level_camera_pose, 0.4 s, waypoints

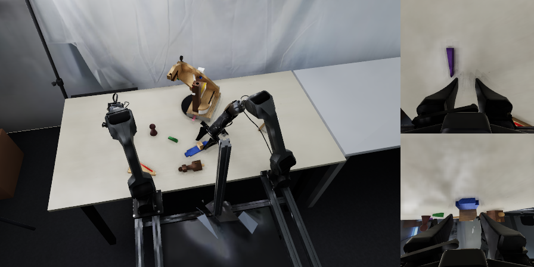R 11 1116 839, -65 63 -41, 53 0 -85, 59. L -408 1119 880, -15 99 5, 96 16 -22, 34. Camera 1146, 0 78 63, 100 0 0
R503779460435563459553500415059 L398780470485599505596516478034

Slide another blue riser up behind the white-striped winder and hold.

R503778459433561457554500416059 L398775477508596526596499472034
